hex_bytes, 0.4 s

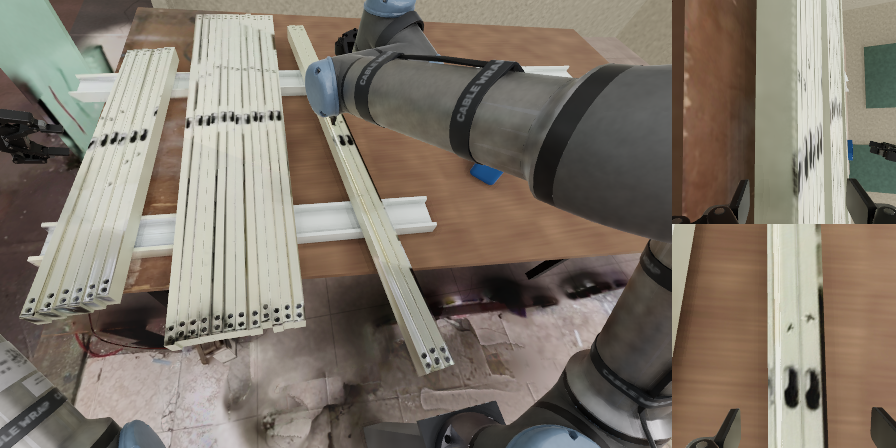R 85 504 624, -7 97 24, 96 0 28, 87. L -582 566 545, 87 34 35, 34 -94 4, 71. Camera 657, 9 84 53, 99 -10 0

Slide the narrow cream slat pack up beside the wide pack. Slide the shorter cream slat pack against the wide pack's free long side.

8008008008008008000177FD8087FA800800800307
